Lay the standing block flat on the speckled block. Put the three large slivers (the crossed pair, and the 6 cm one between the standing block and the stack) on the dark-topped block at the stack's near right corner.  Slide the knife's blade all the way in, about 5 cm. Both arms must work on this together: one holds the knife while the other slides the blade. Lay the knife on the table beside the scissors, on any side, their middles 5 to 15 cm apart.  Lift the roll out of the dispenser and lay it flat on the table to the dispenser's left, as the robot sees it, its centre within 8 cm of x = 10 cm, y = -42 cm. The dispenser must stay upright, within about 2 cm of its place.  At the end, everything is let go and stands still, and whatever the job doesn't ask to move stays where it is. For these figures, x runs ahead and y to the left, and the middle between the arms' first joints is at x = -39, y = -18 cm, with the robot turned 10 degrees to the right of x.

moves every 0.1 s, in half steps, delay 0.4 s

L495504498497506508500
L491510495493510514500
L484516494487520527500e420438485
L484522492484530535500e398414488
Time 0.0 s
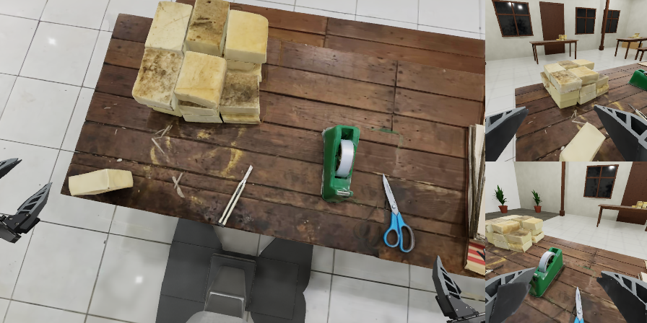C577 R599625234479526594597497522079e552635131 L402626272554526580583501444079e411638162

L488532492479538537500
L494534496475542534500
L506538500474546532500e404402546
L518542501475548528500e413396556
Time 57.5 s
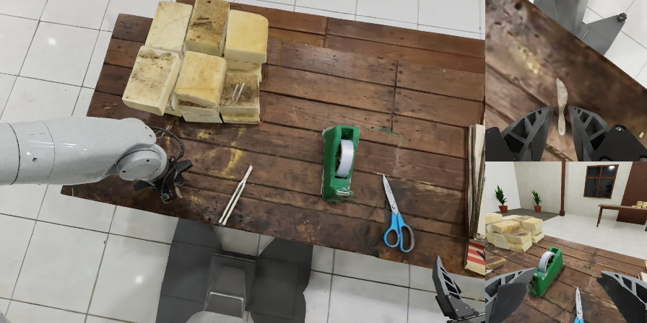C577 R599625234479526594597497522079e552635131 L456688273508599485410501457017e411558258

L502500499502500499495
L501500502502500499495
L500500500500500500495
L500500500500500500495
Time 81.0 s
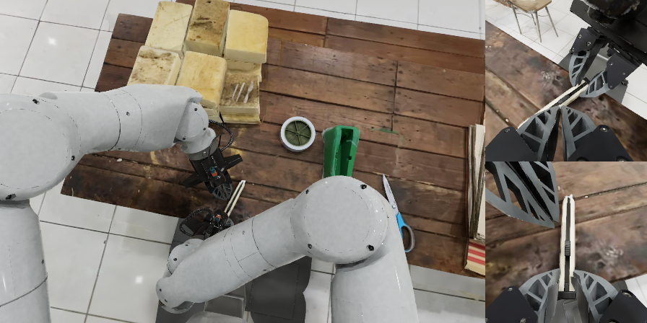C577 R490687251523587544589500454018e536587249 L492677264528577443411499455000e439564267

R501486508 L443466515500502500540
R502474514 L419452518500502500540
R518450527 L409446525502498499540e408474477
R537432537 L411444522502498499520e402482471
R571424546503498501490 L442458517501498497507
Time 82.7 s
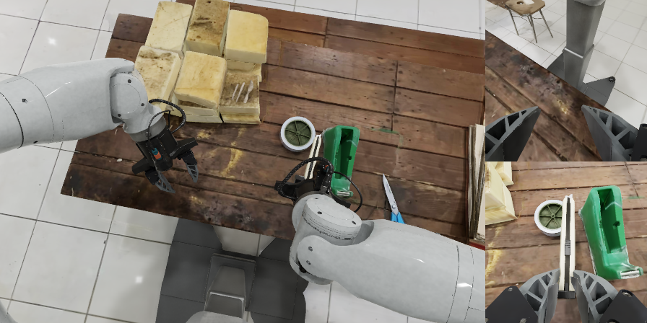C577 R543654272515586548596499471018e596561212 L467662270528577442410500456049e414558260

R638498495502492504490
R641504489502492504490 Le488512498
R636512485502494504490 Le487514499
R630532474501494502490e486522445
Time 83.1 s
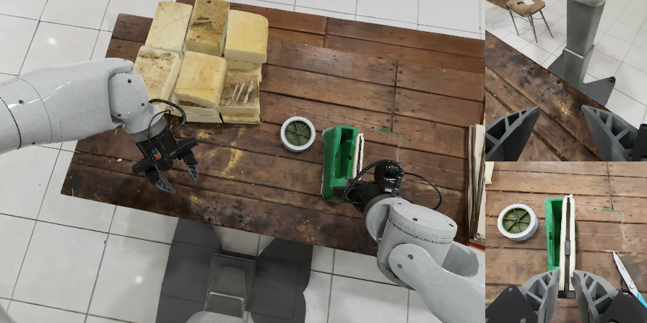C577 R571653271510587549599498483018e609575180 L467662270529577442410500455049e412560260

R623550462501494502490e489498459
R612578441494496500490
R604590433494498500490
R587592444
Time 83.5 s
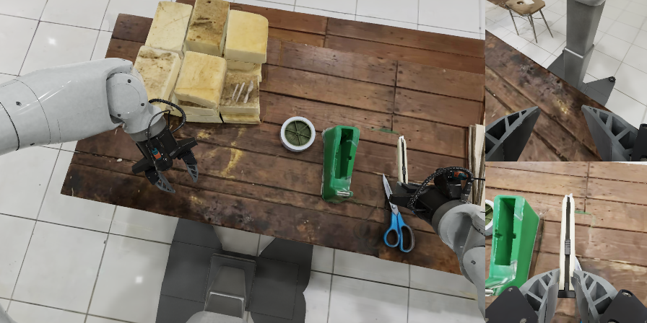C577 R599655269505586551600500492017e607589160 L467662270529577443410500455049e410561259

R576600449
R544586465
R519572479 Le491510499
R501546493e511482532 Le490512498
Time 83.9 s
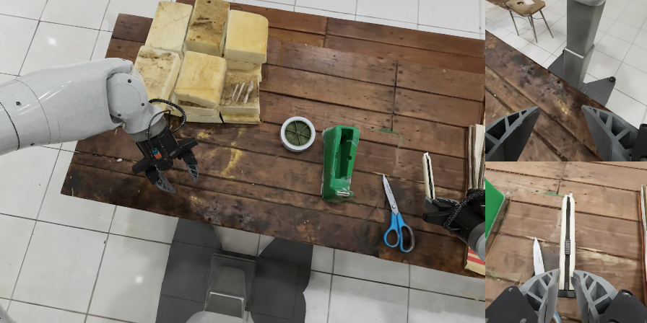C577 R621668260503586551600499496017e606589154 L467662270529577443410500455049e410561259

R500532494
R496518495498500501518
R498508496498500501518
R498502501500500500513
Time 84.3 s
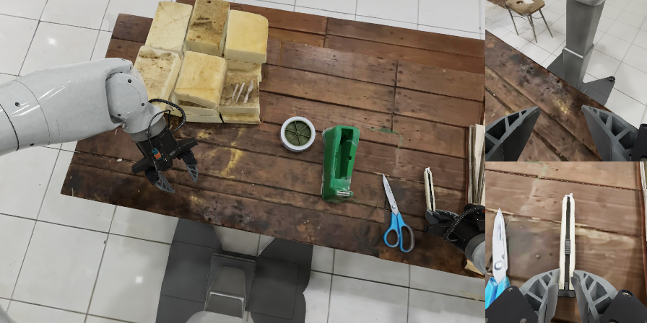C577 R629684255503586551600500495017e607588157 L467662270528577443410500455049e410562259

hold
R496502500
R496502500
R496502500
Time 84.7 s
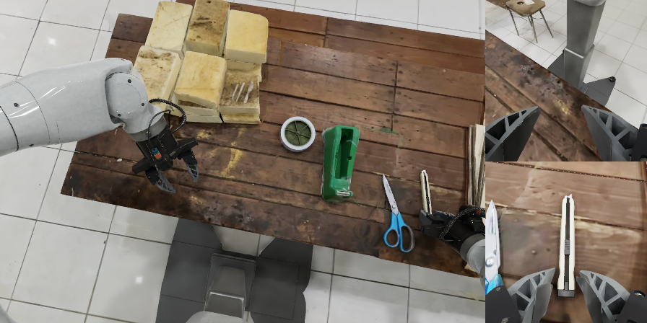C577 R629686254503586550600499495033e608586160 L467662270529577443410500455049e409563259

R496502500
R496500500
R496500500
R496500500
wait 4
R500490500
R500480500
R500454504500500500527
R500432504502500499527
R502420510504500500515
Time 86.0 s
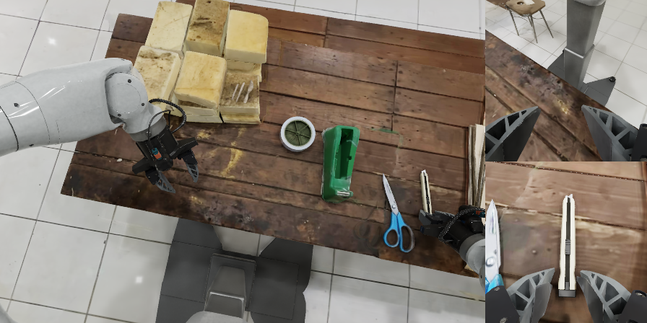C577 R629687254503586550600499495033e608586160 L467662270529577443410500455049e409563259

R501422508
R503440507
R502460506
R502482504e499490498
